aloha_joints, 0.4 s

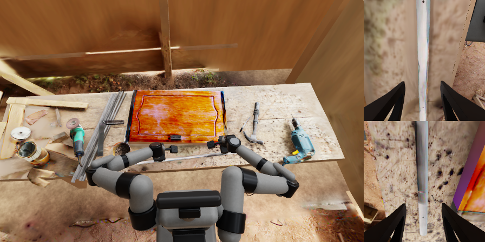R joints -15 67 -36 -127 -32 35 -75, 385 -250 66, 0 -1 -100, 100 7 0, 46. L joints -44 50 -73 -119 -7 63 -50, 356 141 63, 1 0 -100, -100 -9 -1, 45. Camera -109 20 1234, 52 -2 -85, -5 -100 -1
[-0.774, 0.870, -1.267, -2.076, -0.129, 1.103, -0.880, 0.50, -0.267, 1.171, -0.621, -2.218, -0.552, 0.618, -1.314, 0.51]

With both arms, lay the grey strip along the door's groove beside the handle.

[-0.688, 0.805, -1.259, -1.959, -0.167, 1.040, -0.845, 0.42, -0.220, 1.073, -0.644, -2.100, -0.617, 0.573, -1.273, 0.42]
